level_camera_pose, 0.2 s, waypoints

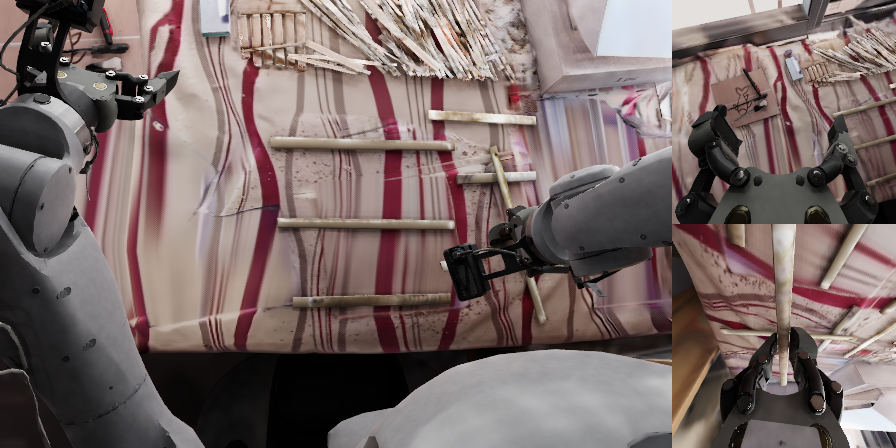R 366 789 120, 5 100 3, -31 -1 95, 16. L -149 635 296, 19 60 77, 97 -1 -23, 121. Camera 852, 15 97 18, 99 -15 0
R592697280505600503469499595016 L463659324519560577597499477121

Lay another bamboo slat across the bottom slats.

R581696283505600503450499586000
